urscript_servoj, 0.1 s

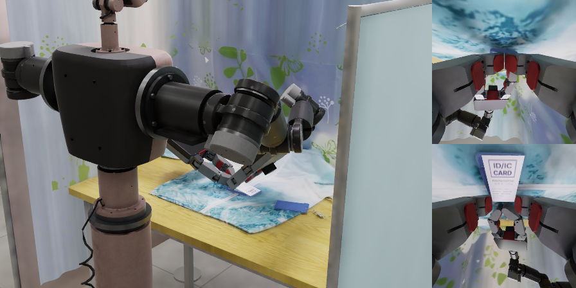R joints -40 107 -111 44 45 -71 -65, 520 -3 37, 8 71 -70, -100 9 -2, 54. L joints -3 92 -128 31 -27 53 -87, 528 24 27, 15 -85 -50, 98 18 0, 3. Camera -843 -989 752, 74 59 -33, 62 -78 0
servoj([-0.6943, 1.8645, -1.9340, 0.7649, 0.7874, -1.2453, -1.1297]) # right
rq_move(126) # right
servoj([-0.0522, 1.6060, -2.2265, 0.5349, -0.4759, 0.9184, -1.5220]) # left
rq_move(247) # left

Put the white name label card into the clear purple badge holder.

servoj([-0.6898, 1.8667, -1.9464, 0.7520, 0.7930, -1.2316, -1.1262]) # right
rq_move(248) # left
